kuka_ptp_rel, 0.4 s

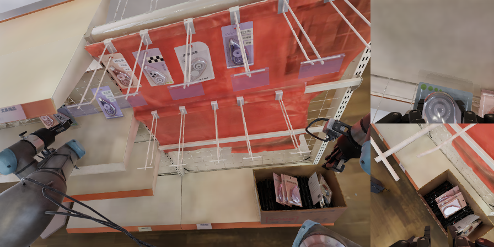R joints 55 -117 133 -101 -75 91, 326 -282 733, 7 25 -97, 81 -57 -9, 26. L joints 128 -68 102 -179 -124 11, 580 732 850, 87 -2 -48, -7 98 -17, 45. Camera -1 -4 1478, 59 21 -78, 1 -97 -26

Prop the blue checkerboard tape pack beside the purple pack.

R: PTP_REL {A1 -1.98, A2 5.24, A3 5.99, A4 -15.87, A5 -2.79, A6 -14.87}
R: GRIP(26.3)
L: PTP_REL {A1 -0.01, A2 -0.05, A3 0.00, A4 0.00, A5 0.00, A6 0.00}
L: GRIP(26.4)
